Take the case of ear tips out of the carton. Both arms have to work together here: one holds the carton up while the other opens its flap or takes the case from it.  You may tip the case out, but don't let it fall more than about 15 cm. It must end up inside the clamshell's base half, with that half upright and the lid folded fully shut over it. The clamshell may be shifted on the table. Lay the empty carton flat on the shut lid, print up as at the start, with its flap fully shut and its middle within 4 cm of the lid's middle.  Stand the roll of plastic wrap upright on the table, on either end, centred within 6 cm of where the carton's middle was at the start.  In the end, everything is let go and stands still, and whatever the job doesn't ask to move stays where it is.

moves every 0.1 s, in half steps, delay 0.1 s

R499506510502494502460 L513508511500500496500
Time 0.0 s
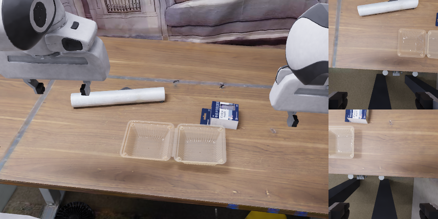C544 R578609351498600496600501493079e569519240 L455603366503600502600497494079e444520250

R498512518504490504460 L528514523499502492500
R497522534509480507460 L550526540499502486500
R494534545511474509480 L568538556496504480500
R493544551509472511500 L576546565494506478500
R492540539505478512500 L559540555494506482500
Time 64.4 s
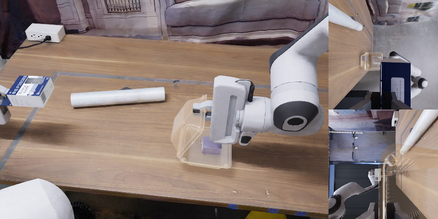C544 R523636389401505515505600500002e588531320 L408635400600500491500400500003e404554339

R494492505503494508500
R494492505501494508500
R494494505501494508500
R496496504501496506500
R496496504501496506500
R496496502501496506500
R498496502
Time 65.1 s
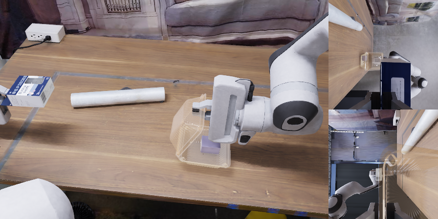C544 R522635389401503513503600500002e589532321 L408635400600500491500400500003e404554339

R498496502
R498496502
R498496502
R498496502
R498498502
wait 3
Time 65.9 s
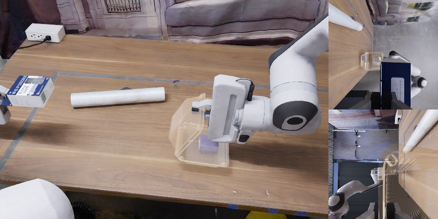C544 R522635389401501512501600501002e589533322 L408635400600500491500400500003e404554339

hold
hold
hold
R500498500500500498540
R500498500500500498540
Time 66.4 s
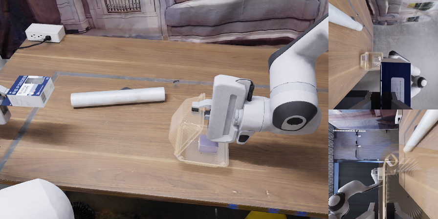C544 R522635389401500512501600501012e590533322 L408635400600500491500400500003e404554339

R500498500500500498540
R500498500500500498540
R500498498500500498532
R500498498500500498517
hold
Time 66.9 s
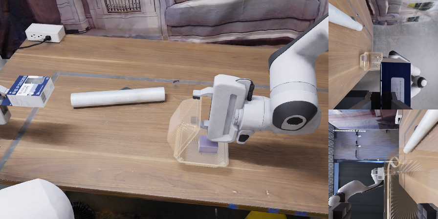C544 R522635390401500512501600501076e589533322 L408635400600500491500400500003e404554339

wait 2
R504504498499500492500
R506508497499500486500
R514518497495500472500
R520526496494502458500
R522530494491502449500
R521530490491500445500
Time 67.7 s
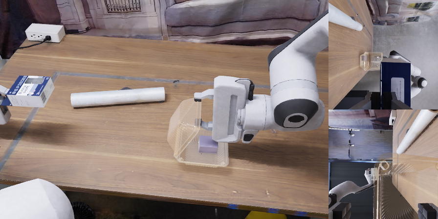C544 R525639391402515512515599500076e588531320 L408635400600500491500400500003e404554339

R519530484491500443500
R521530484490500441500
R528526481488502441500
R538522480489502443500
R548514479491504443500
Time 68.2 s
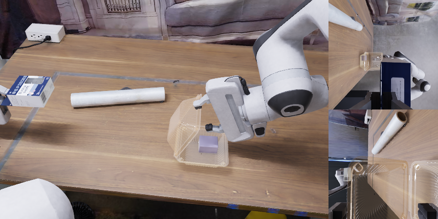C544 R530646390414551509550586496076e581526314 L408635400600500491500400500003e404554339

R554510479491504443500
R558508478491504443500
R558508476491504443500
R556512477493506442500
R552516477493506442500
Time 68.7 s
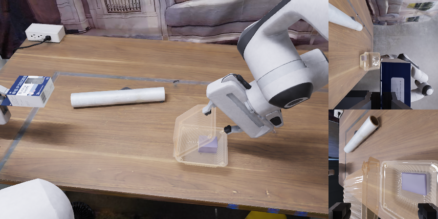C544 R540648389434575507575566493076e576522309 L408635400600500491500400500003e404554339

R550522477493506446500
R550526477493506448500
R546530480494506456500
R542532480496506462500
R515496485498506476500
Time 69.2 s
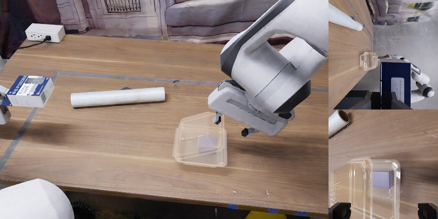C544 R550653387460591504591540491076e573521307 L408635400600500491500400500003e404554339

R491462491499506486500
R463456495499504492500
R447460497502504496500
R451488493
R461518492
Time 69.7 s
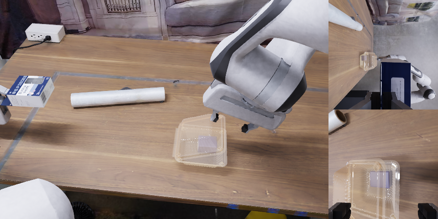C544 R544649388465594504593535491076e571520305 L408635400600500491500400500003e404554339

R485540491
R503554492498506498500
R513564493498506500500
R518566494
R518556496
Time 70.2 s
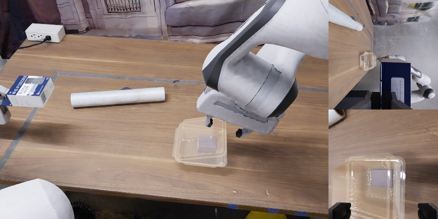C544 R545656386466594502593534490076e571522309 L408635400600500491500400500003e404554339

R516546499
R508530503
R503518506
R501490506
R499466508
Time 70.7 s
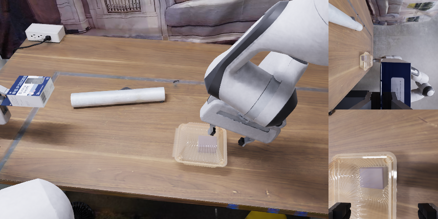C544 R546660386466594502593534490076e572523311 L408635400600500491500400500003e404554339

R516432499
R531404485500502504500
R556402471497502506500
R574412455495504509500
R581430444495502509500
